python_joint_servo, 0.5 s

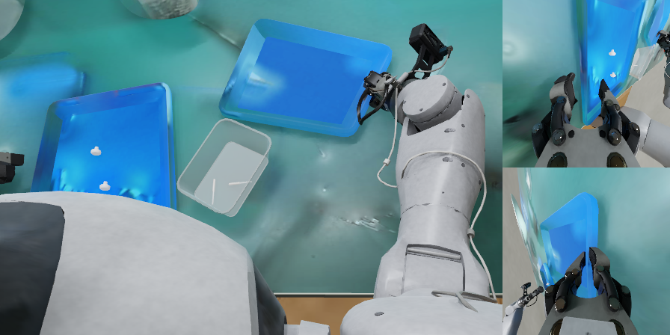R joints -60 -82 98 -55 -39 0 44, 573 -234 23, 68 39 -62, -29 -64 -71, 6. L joints 60 -53 -100 -39 18 -36 -84, 398 450 60, 29 -62 -73, 5 -75 66, 40. Camera -3 -192 858, 43 19 -88, 7 -98 -17
right.servo_j([-1.054, -1.435, 1.704, -0.963, -0.682, 0.000, 0.760])
right.gripper.move(0.006)
left.servo_j([1.050, -0.932, -1.739, -0.673, 0.317, -0.630, -1.461])
left.gripper.move(0.040)

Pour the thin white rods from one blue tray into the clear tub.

right.servo_j([-1.055, -1.432, 1.705, -0.971, -0.678, 0.007, 0.769])
right.gripper.move(0.021)
left.servo_j([1.055, -0.967, -1.719, -0.663, 0.353, -0.638, -1.408])
